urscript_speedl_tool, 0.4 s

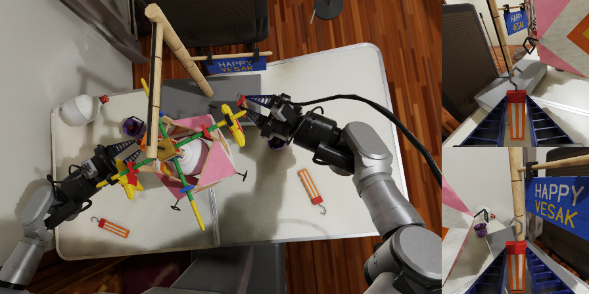R -68 685 199, -88 9 47, 47 6 88, 29. L -388 712 95, 79 13 59, 57 18 -80, 29. Camera 903, -19 98 12, 98 19 0

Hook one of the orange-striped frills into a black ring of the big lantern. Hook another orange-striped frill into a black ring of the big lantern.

speedl(in_tool([-0.003, -0.040, 0.079, 0.20, 0.13, -0.09]), a=5) # right
rq_move(255) # right
speedl(in_tool([0.025, 0.009, 0.046, 0.22, 0.12, -0.21]), a=5) # left
rq_move(255) # left
